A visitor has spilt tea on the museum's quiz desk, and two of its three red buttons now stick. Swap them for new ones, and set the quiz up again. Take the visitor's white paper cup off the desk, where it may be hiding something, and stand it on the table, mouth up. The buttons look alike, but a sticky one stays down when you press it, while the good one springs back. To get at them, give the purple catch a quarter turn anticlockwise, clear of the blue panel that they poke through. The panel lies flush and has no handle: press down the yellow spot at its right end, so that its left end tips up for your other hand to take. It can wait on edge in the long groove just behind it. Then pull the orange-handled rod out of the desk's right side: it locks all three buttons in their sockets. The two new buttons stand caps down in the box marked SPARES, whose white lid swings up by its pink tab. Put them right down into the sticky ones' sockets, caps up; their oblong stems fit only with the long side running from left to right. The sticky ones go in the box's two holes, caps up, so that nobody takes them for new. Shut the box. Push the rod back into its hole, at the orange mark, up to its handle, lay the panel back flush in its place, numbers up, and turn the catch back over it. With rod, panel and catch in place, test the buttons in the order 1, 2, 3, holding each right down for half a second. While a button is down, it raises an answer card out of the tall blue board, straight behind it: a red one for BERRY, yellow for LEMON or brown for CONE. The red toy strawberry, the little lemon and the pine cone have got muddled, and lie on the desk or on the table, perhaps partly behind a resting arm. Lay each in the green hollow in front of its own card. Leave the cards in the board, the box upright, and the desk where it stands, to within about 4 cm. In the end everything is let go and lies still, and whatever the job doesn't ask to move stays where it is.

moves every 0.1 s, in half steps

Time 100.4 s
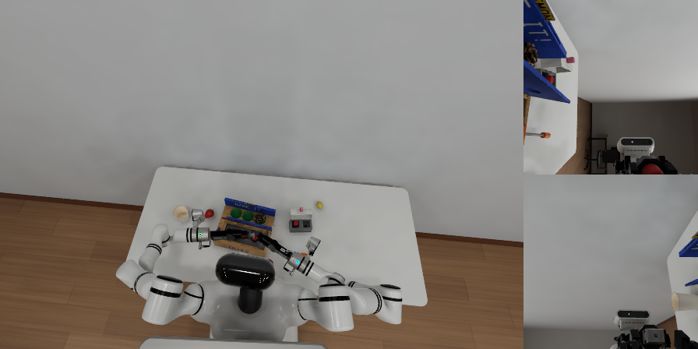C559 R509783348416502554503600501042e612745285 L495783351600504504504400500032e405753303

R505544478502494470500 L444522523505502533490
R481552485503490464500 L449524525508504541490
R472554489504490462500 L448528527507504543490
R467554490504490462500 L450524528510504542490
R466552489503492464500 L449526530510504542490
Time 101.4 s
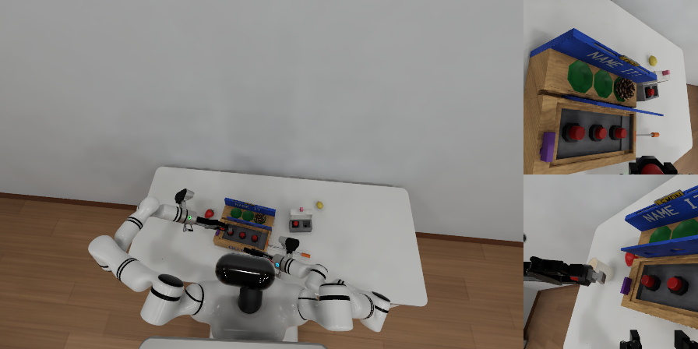C559 R496808343425550543560578514042e604756280 L472796363577564502564424489032e392725313

R465538499501488465500e430556514 L451522530510504542490
R466532507502486466500e429548536 L452518533510504540490
R466530507500486467500 L450518532510506540490
R471524515502486466500 L452518533509506539490
R475522522501484465500 L455516532509506539490
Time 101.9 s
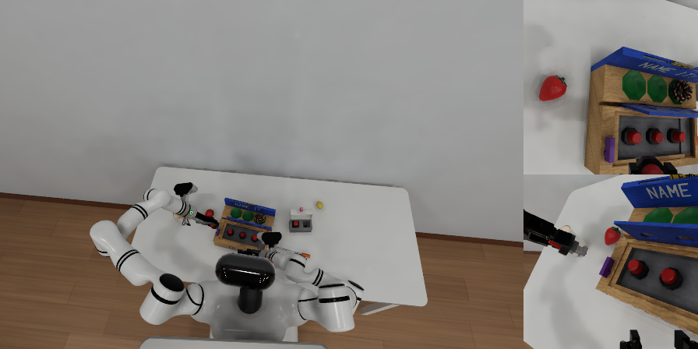C559 R491818344440572536580555523042e587766291 L459803369550587503586452483032e394713321

R479518526499482464500 L456516535510506540490e533452539
R482514529499482464500 L456516533510508540490e536456541
R485510533498480466500e437454619 L458512538510508540490
R489506539496480465500e438436617 L459514536509506539490
R498500552497480463500 L468514527507506534490
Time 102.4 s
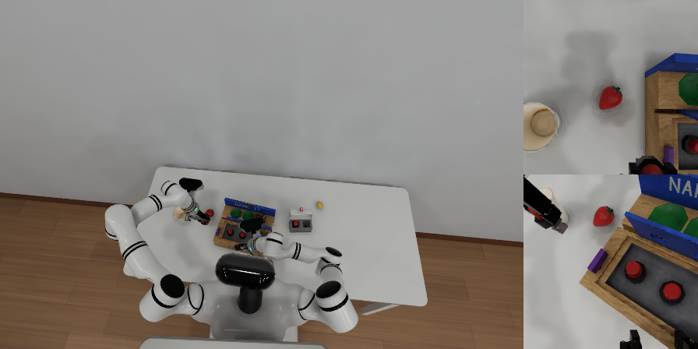C559 R488822353463590524589527536042e570757320 L445809376513599508597489478032e404704331

R500498553498482466500 L471512524506506529490
R497498527498488479500 L486508516505504518490
R498500523497490483500e462446544 L499502506502504505490
R503502523494490480500e458440545
R504494539500492480500
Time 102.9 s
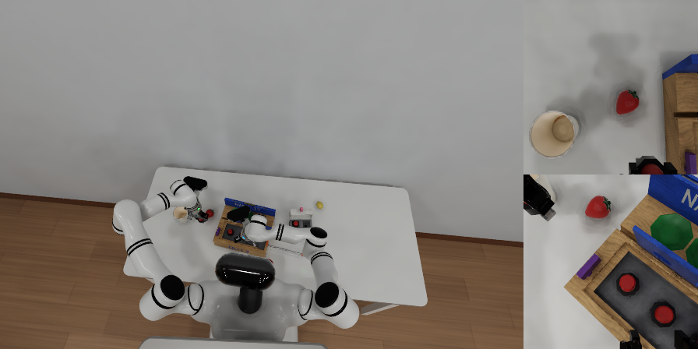C559 R488822361479596518589511545042e556744332 L442810379503599511597500475032e408703334

R503496528500494487500
R500500515499494488500
R502500514497494488500e469464515
R500500513496494489500e469462515
R502496521500496491500
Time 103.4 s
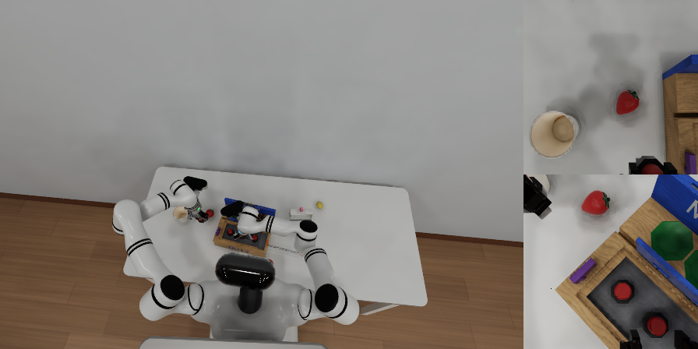C559 R488823364487598515586504550042e548737335 L442810379503599511597500475032e408703334

R503496523501496489500
R499500511499498493500
hold
Re502490505
Re505490504
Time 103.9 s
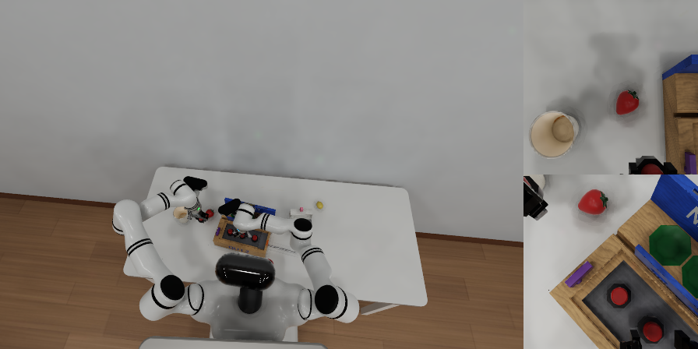C559 R488823366492599514585500552042e544734336 L442810379503599511597500475032e408703334

R504496506
R503498503
hold
hold
hold
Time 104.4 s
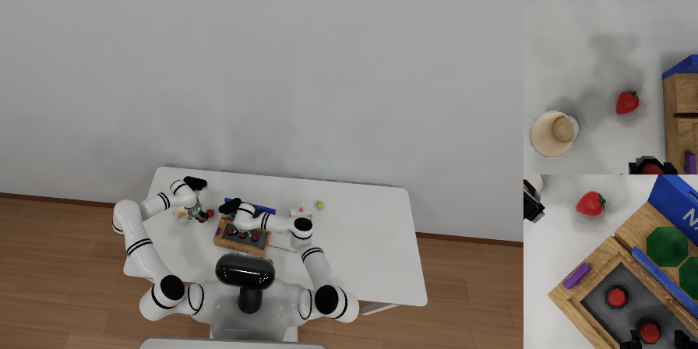C559 R488822367492599515586499552042e544733336 L442810379503599511597500475032e408703334

hold
hold
R500516500
R499528502
R501530498
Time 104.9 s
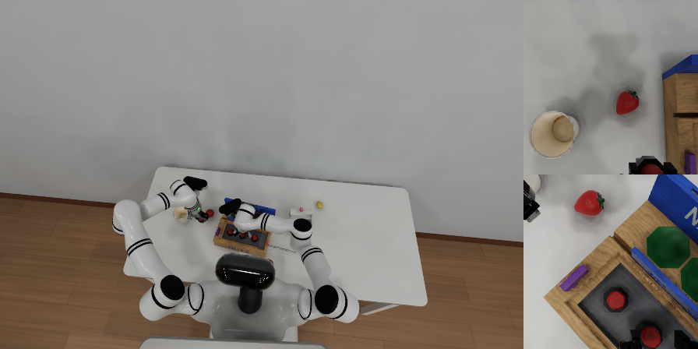C559 R488825367492598515586499551042e544734336 L442810379503599511597500475032e408703334

R500526496
R500524496
R502522496e497494501
R502514496e499488506
R498506504
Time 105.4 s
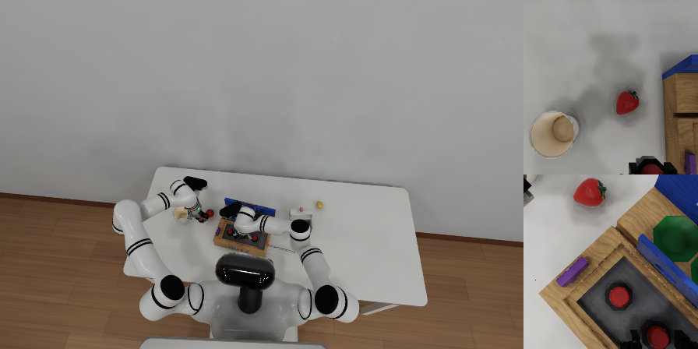C559 R488830367492599514586500552042e543735335 L442810379503599511597500475032e408703334

R499508506
R500514500
R499514497
R500510496
R502506496e501494503
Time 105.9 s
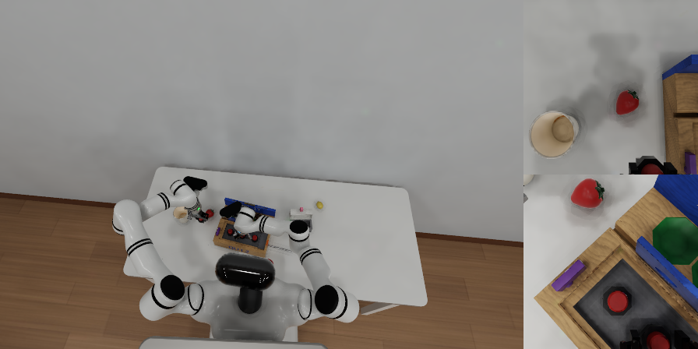C559 R488832367492599515586499551042e542735335 L442810379503599511597500475032e408703334

R501504498e501492503
hold
hold
hold
hold
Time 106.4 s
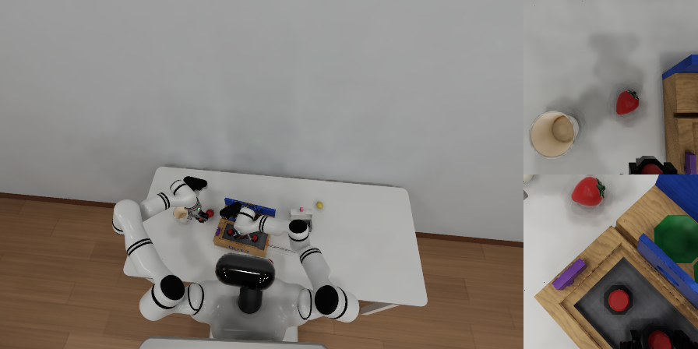C559 R488832367492599515586500551042e542734335 L442810379503599511597500475032e408703334

R503500499500500500481
R501500498500500500481
R500500500500500500486
R500500500500500500491
R500500500500500500491
R500502500500500500492
R500496500
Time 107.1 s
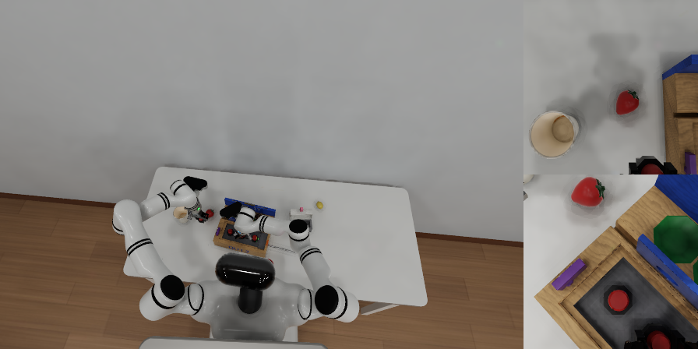C559 R488832367491599515586500551032e542734335 L442810379503599511597500475032e408703334

R502492501
R502488501
R499484502
R499486502
R500486500
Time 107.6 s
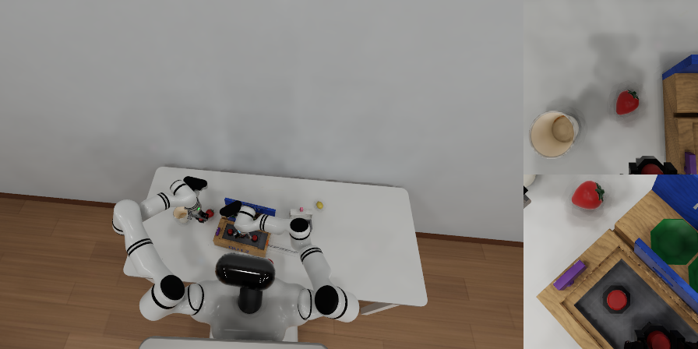C559 R488829367492599515586500551032e542733336 L442810379503599511597500475032e408703334

R500486500e502478510
R500488500e500476509
R499484502
R499484502
R499486502
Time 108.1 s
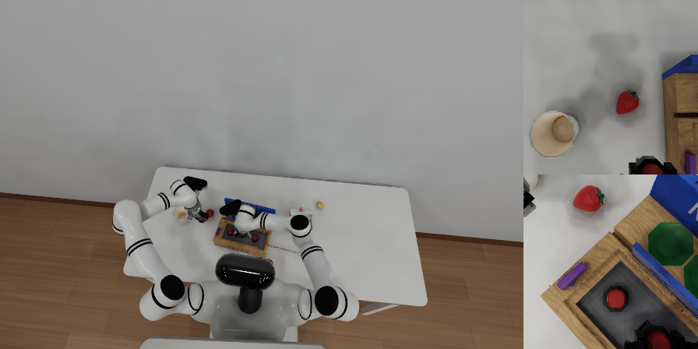C559 R488827367492599515586500551032e543729337 L442810379503599511597500475032e408703334

R499492502
hold
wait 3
R498478499
R498458499
R509440500502502501490 L522504495
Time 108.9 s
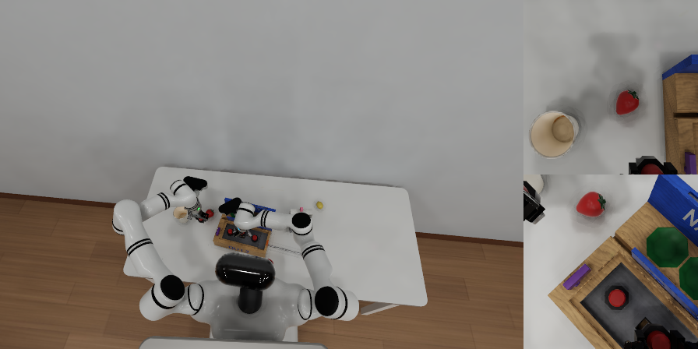C559 R488821367491599514586500551032e545726339 L443810379503599511597500476032e409704335

R522432499500504500490 L547506488
R523442502 L551504488
R541464501500508500490 L559504487
R561480492497512501490 L564508485
R575486490496514500490e570474510 L579508481
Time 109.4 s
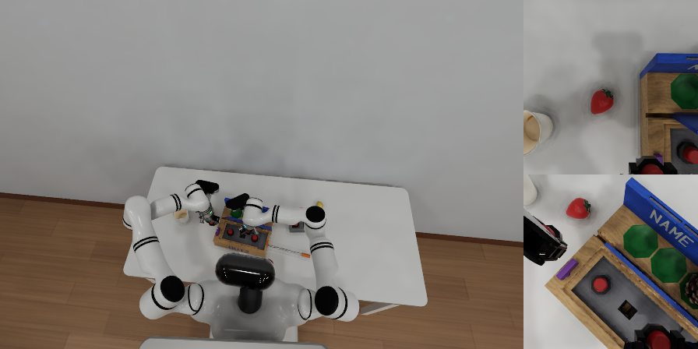C559 R495810365491599514588501547032e553720342 L455812376503599510597500477032e414705339

R552492497498510499490e546478505 L551506488
R548490500500508500490 L550506486
R558490493497510501490 L559506485
R576490493496514500490 L579508481
R552494497497510501490 L552506486e534520513
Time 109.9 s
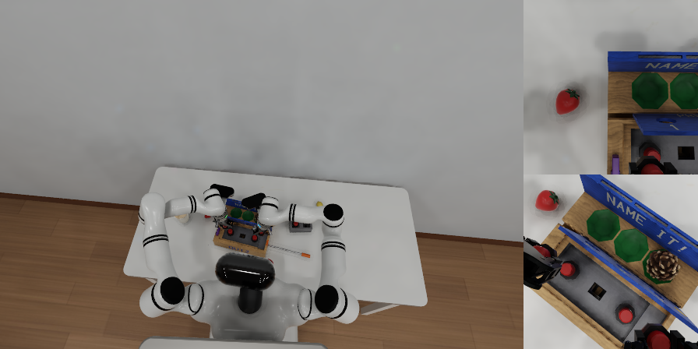C559 R510808363493599512592502538032e567716342 L470813372503599510597499476032e424707343

R552498502500510500490 L548506487e534522511
R561498501500512500490 L556510484
R576498506498514499490 L575510479
R552498506498510499490e540482490 L551506488
R550502510500510500490e538482489 L535512492
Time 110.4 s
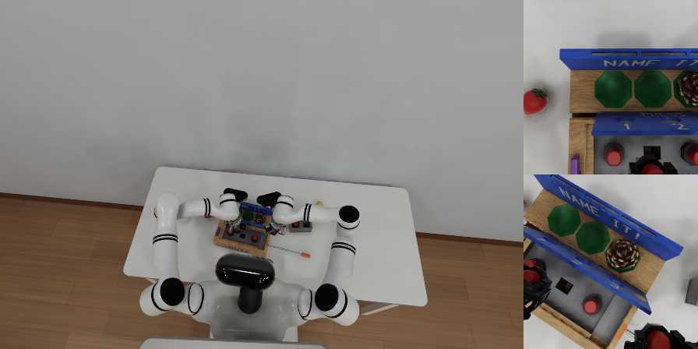C559 R525807364494599512596502529032e580714339 L484816368503599510597499475032e435711346

R559502516500510500490 L528518495
R578504522500514500490 L535524490
R577510524500514500490 L523530493
R574512530503514499490 L511534496
R571514532503514499490 L503536499
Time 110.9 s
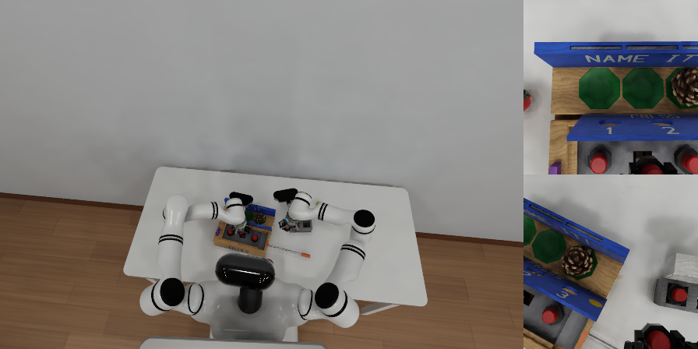C559 R539808369495599513598502522032e589712335 L488821367503599511597500475032e440715346

R570514534501512498490 L503522499
R570516534501512498490 L503508499e499520497
R568516535503514499490 Le496516498
R568518535503514499490e518498489 L496502498
R569520536503512499490e513500491
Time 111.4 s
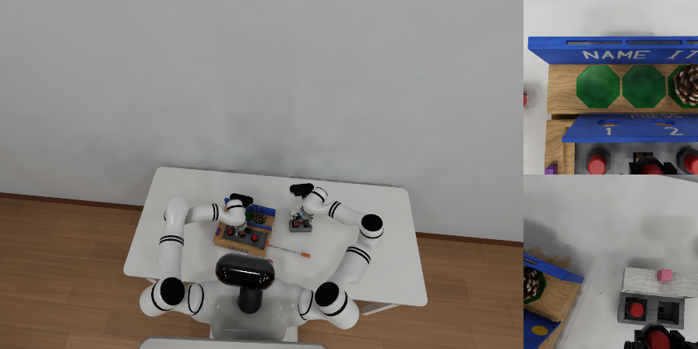C559 R556812378497599515599501513032e595713331 L489824367503599510597500475032e440719345

R563518535503510499490
R537512519501508498490
R523522508500506500490
R516530509
R521534507500504500490
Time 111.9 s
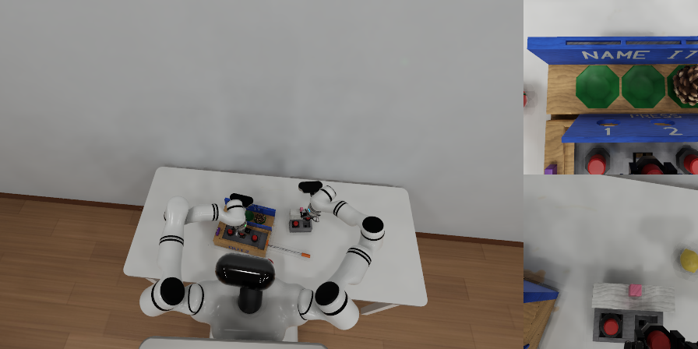C559 R565817384499598517600500507032e597715330 L489824367503599510597500475032e440719345

R512524503
R505522498
R501522498
R502524496
R501520498
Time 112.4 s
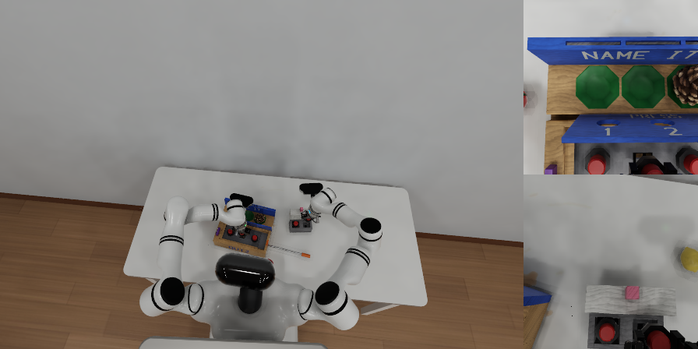C559 R566821384499598517600500506032e596718330 L489824367503599511597500475032e440719345

R502520496
R502520496
R502520496
R501514498
R501508498
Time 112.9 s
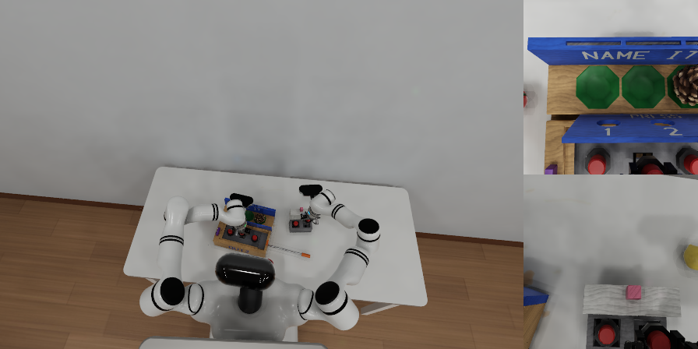C559 R566824384499598517600500506032e595720330 L489824367503599511597500475032e440719345

R501504498
R503504499
R501504498
R501502498
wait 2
R500506496498502499490
R498510495498506499490
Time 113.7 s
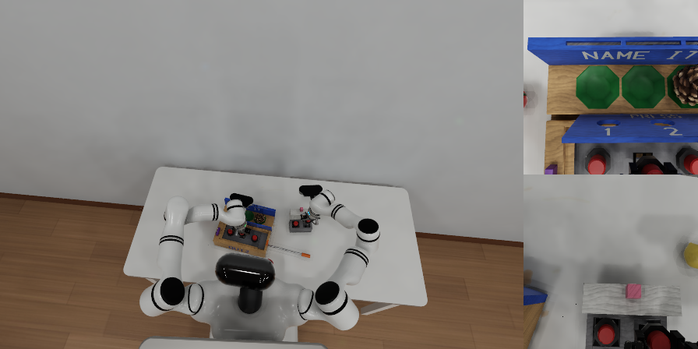C559 R566825384499599517600500505032e595721331 L489824367503599511597500475032e440719345

R498514495 L500506500
R499514497 L500512500
R500512500 L500512500
R500512500 L503514499
R500512500 L503516499
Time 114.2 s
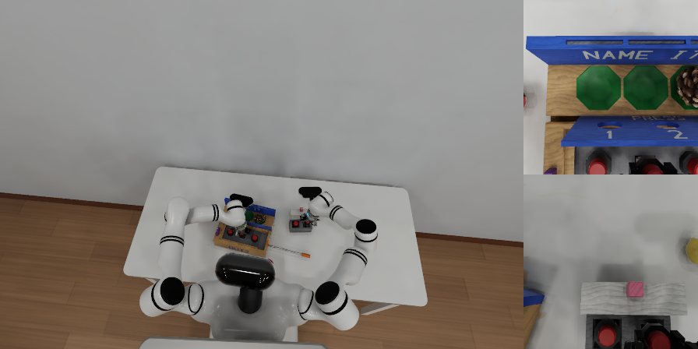C559 R566828383500599516600500504032e594723331 L488826368503599511597500475032e440720345

R501510498 L502512496
R500512500 L502512496
R499514502 L501514498
R500512500 L501512498
R500510500 L500512500e500520496
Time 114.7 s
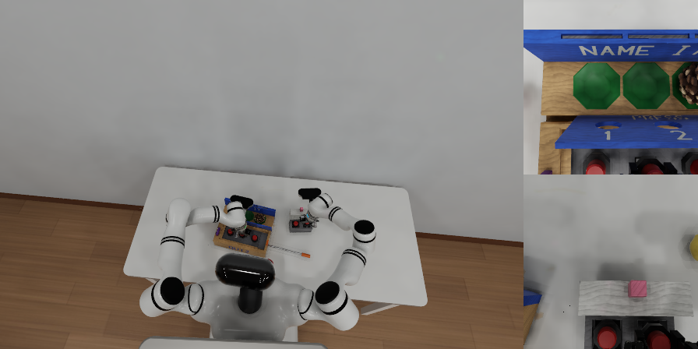C559 R566831383500599516600500504032e593725331 L489829367503599511597500475032e441722345

R500512500 L500514500e500522496
R500512500 L499514497
R501512498 L499512497
R500514500 L500514500
R500510500 L500512500
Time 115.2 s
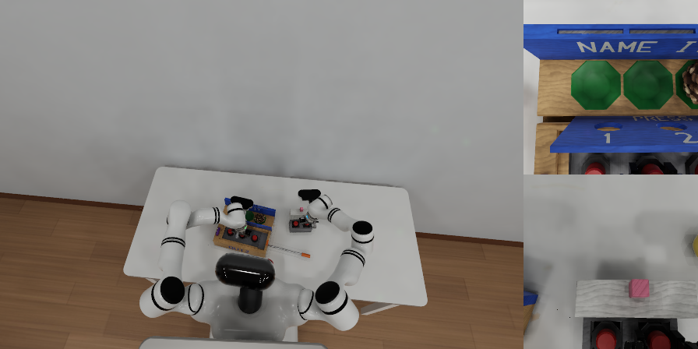C559 R566834383500599516600500504032e593726331 L489831367503599511597500475032e441725344

R500504500 L501510498
L500510500
L500506500
hold
hold
hold
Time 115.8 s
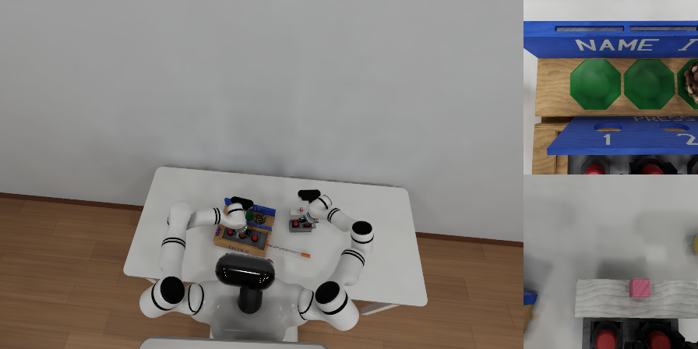C559 R566834383500599516600500504032e592727331 L489833367503599511597500475032e441726344

R500500500500502500514 L500502500500500500514
R500500500500502500509 L500502500500500500512
R500500500500500500507 L501502498500500500509
hold
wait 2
R500476500 L498476499
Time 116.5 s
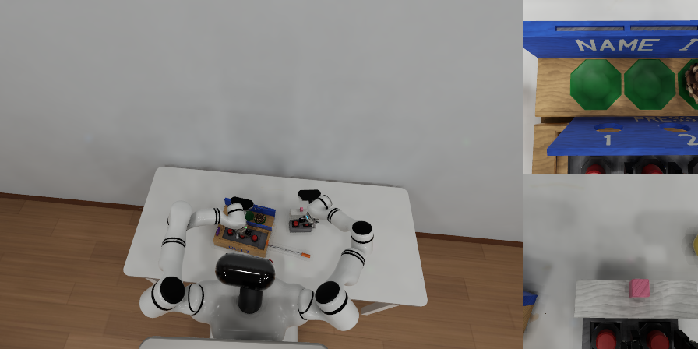C559 R566834383500599516600500503041e593726330 L489832367503599510597500475042e441725344

R500450500 L498450499
R486432496512500499500 L478434510
R475430487522500499500 L457434513
R472450479522494501500 L434452519
R482466481520496500500 L426470519
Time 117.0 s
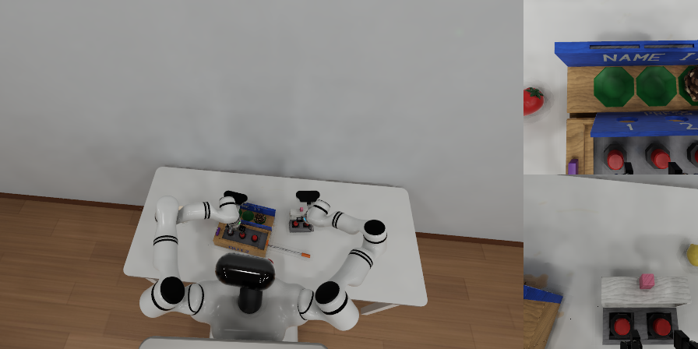C559 R561821380499596528600500502041e599717328 L481820368503599510597499474042e432717344

R485480480516498499500 L426480517
R491490487509496500500 L431478517
R501498494 L436480515
R505500498e499492502 L441484513
Re496492505 L456486511
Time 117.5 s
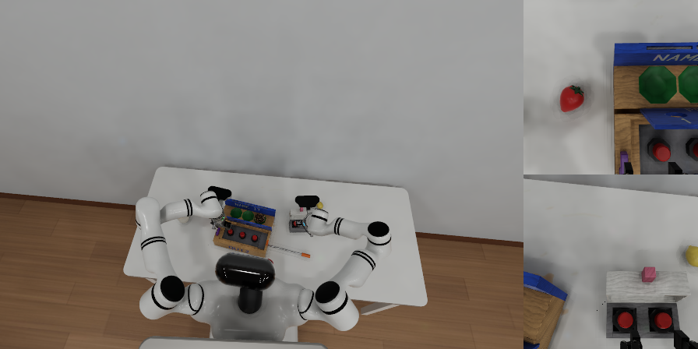C559 R560820378499594533600500503041e602716326 L467816371503599510597500474042e420713341

R497496503 L465488508
R497496503 L471490506
L474492504
L480494504
L485494504
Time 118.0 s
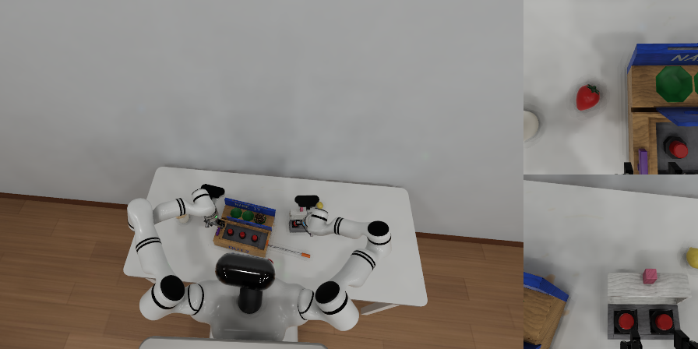C559 R560819378499594534600500503041e601716326 L460814372503599510597500475042e415711339

L485494504
L483494503
L483494503
L489496504
L497496503
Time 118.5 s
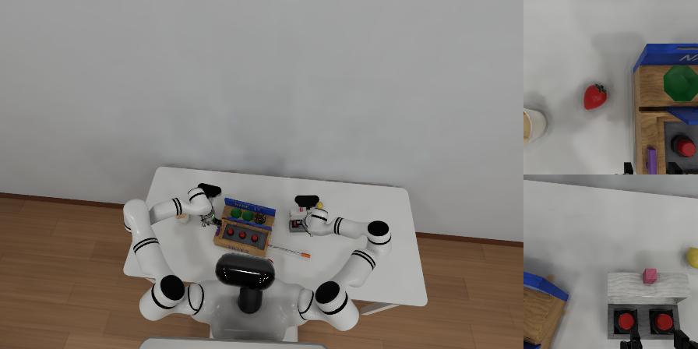C559 R560819378499594534600500503041e601715327 L457813373503599510597500475042e413710338

hold
hold
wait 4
R500496529498500499460
R499492559498500499460
R497486580502502501471
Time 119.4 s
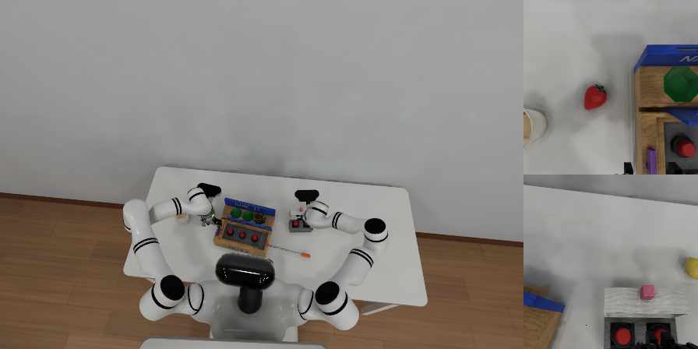C559 R560818385500594533600499504005e598715329 L457813373503599511597500475042e413710338

R492488575500502500491
R492492560
R491496559
R494502566497502501500
R495518544
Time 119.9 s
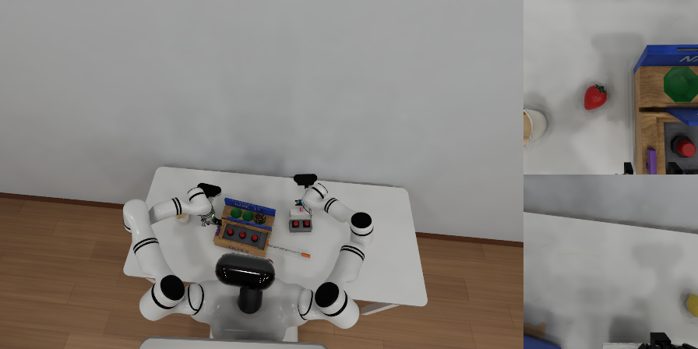C559 R560816401500595532600498503000e590717335 L457813373503599511597500475042e413710338

R491538509
R494528471
R502508452
R505494450
R510494450e531470485
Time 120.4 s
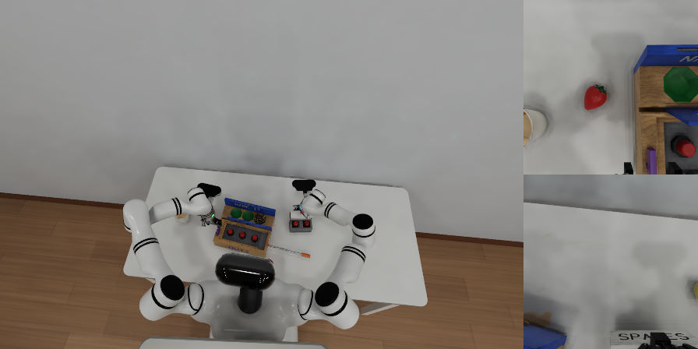C559 R558820394500595532600500502000e592718333 L457813373503599511597500475042e413710338

R508500449e526474486
R505502450
R504512453
R507524451
R504528458
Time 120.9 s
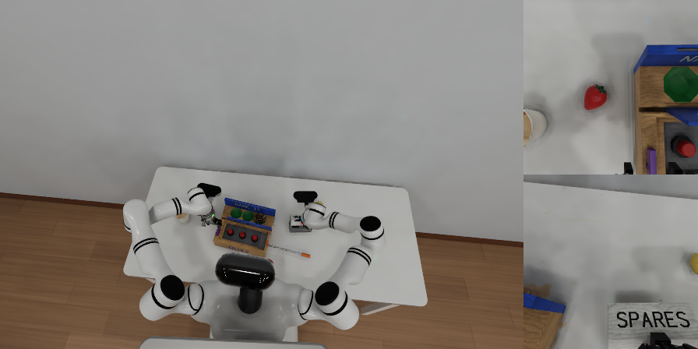C559 R559822382500595532600499502000e597715330 L457813373503599511597500475042e413710338

R502532461
R502522477
R499518482
R500514487
R500486487
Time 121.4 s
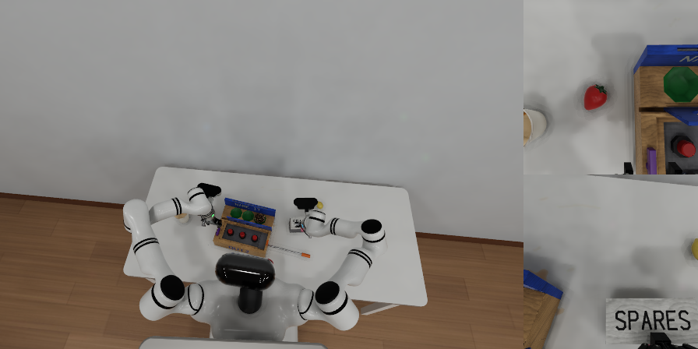C559 R560826377500595532600499502000e598718329 L457813373503599511597500475042e413710338

R497452492
R502458505
R504484506
hold
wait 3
R504502491501490498528 L501500503496490498491
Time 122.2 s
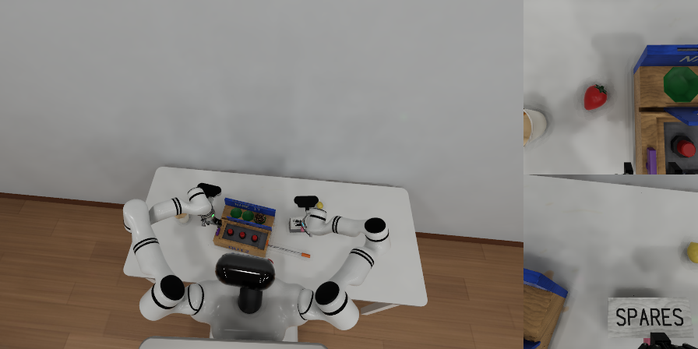C559 R559820377500595532600499502000e599714328 L457813373503599511597500475042e413710338

R506504481501480498528 L505498504492480494491
R511506472502472496522 L510498507489472491494
R514506469502466495505 L513498506488468488500
R514506465501464494500 L513498506488466488500
R515506467501464494500 L511498505487466490500
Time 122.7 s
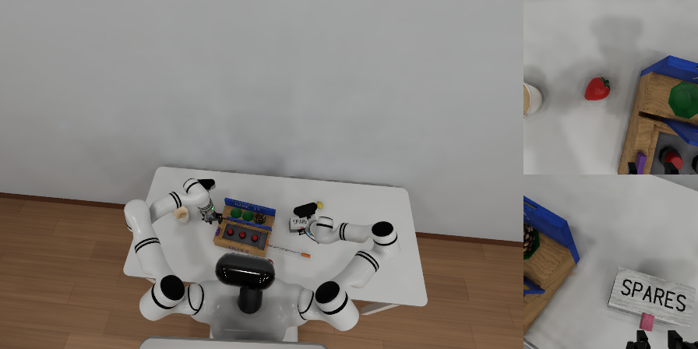C559 R561822370495595532596495529027e604712324 L459811375510599504600490500034e414711338

R515506467502464496500 L509498504485464489500
R515506467502464496500 L513498506486464487500
R516506465501466494500 L513498506486466487500
R512506468502466495500 L512500503485466489500
R510506467502464495500 L511500505485464489500
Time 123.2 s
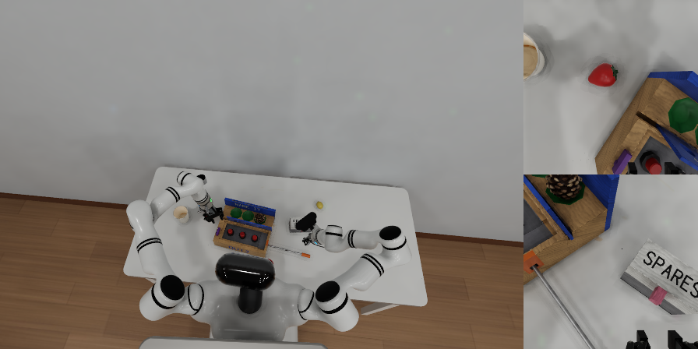C559 R564824361489595531578489562027e609708319 L462810378521598496591482536034e415714339

R514506465501464494500 L513498506488464488500
R513506466500464496500 L511498505488466488500
R512506468502464496500 L511498505486466487500
R513504471502464495500 L511500505485464489500
R512504468502464495500 L511500505485464489500
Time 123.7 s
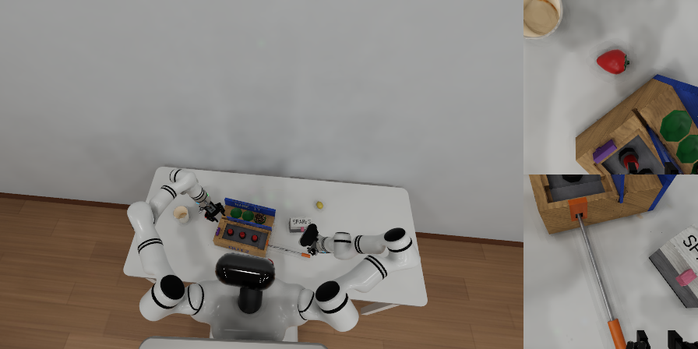C559 R568826352484595527552485584027e611704316 L465808380533594494573479566034e416716339

R511504470502464495500 L511498505488466488500
R508504473502468496500 L509500504488470488500
R506502481501480498500 L505502502493480492500e498498499
R503500488501482498500 L505502502492480494500e498496499
R504502486502480496500 L509494509493478492500
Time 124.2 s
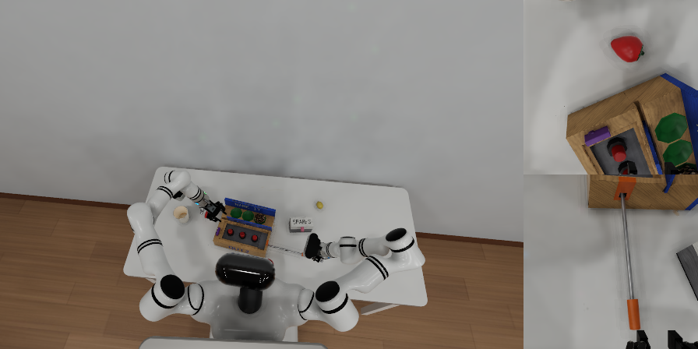C559 R570827345481595523531483594027e611702315 L467808381542591494554480582034e415717338

R505502489502482496500 L506496511494478493500
R501500494501490498500 L503500503495488496500
L503498503494482495500
R498498504 L507496508489470491500
R498498504 L507498508490468489500
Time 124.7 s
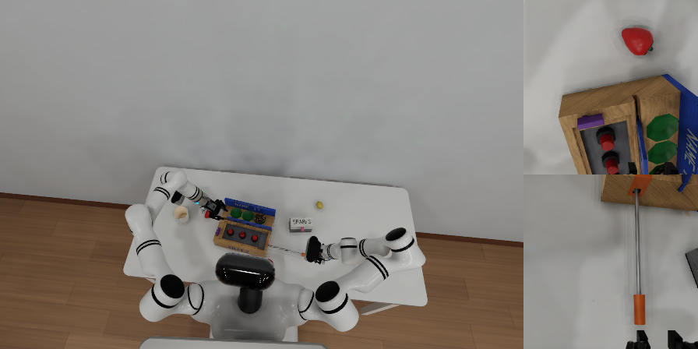C559 R571827344481596522525483595027e611701315 L469807382548588497537483591034e414718337

R498498504 L505500509491470491500
L503500503494484495500
hold
hold
L502502496
